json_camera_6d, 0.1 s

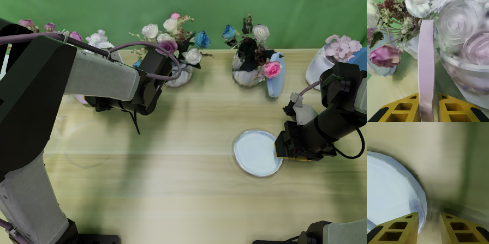R 236 73 592, -24 47 85, 97 15 20, 20. L -223 -82 630, -79 -22 57, 61 -31 73, 12. Camera 575, -1 -47 -88
{"right": {"position": [0.236, 0.073, 0.592], "rotation": [0.034, -0.868, 0.496, 0.969, 0.150, 0.196], "gripper": 0.020}, "left": {"position": [-0.223, -0.082, 0.630], "rotation": [-0.018, -0.924, -0.382, 0.610, -0.313, 0.728], "gripper": 0.012}}

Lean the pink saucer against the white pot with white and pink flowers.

{"right": {"position": [0.232, 0.070, 0.593], "rotation": [0.030, -0.873, 0.487, 0.969, 0.146, 0.201], "gripper": 0.020}, "left": {"position": [-0.217, -0.090, 0.633], "rotation": [-0.049, -0.916, -0.398, 0.628, -0.338, 0.701], "gripper": 0.000}}
